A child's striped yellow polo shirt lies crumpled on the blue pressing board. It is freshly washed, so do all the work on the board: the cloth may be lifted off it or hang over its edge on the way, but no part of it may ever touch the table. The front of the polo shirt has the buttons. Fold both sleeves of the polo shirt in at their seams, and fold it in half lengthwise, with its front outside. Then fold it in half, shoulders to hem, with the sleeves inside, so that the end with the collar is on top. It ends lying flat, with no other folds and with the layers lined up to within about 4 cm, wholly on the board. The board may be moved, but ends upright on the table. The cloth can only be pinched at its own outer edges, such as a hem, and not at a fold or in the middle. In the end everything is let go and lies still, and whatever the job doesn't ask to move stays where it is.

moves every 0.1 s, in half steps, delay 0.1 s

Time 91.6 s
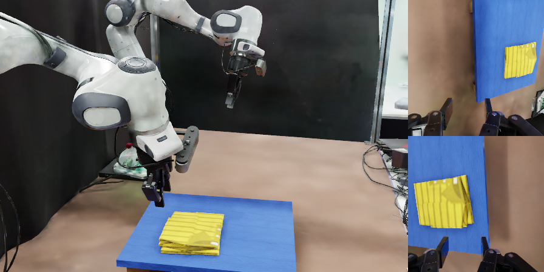C518 R475617492508594533478534409047e358520441 L521597630476587458483453413046e425519698

hold
hold
hold
hold
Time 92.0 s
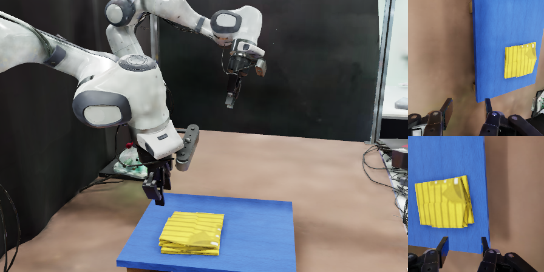C518 R476617492508594533478534409047e358520441 L521597630476587458483453413046e425519698

hold
hold
hold
hold
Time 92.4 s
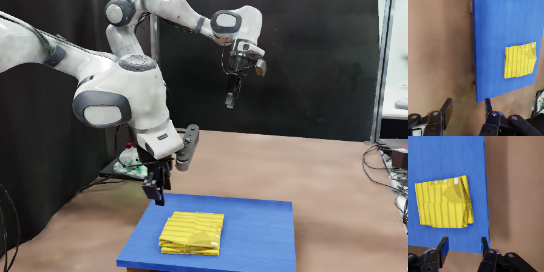C518 R476617492508594533478534409047e358520441 L521597630476587458483453413046e425519698

hold
hold
hold
hold
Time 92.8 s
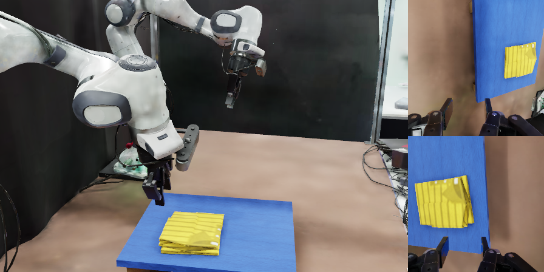C518 R476617492508594533478534409047e358520441 L521597630476587458483453413046e425519698

hold
hold
hold
hold
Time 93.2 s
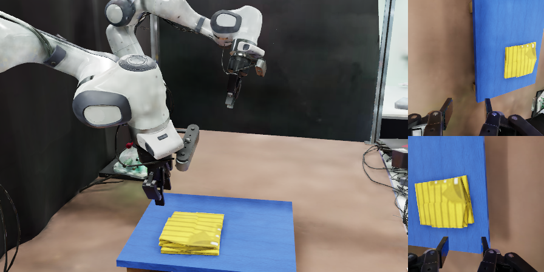C518 R476617492508594533478534409047e358520441 L521597630476587458483453413046e425519698

done
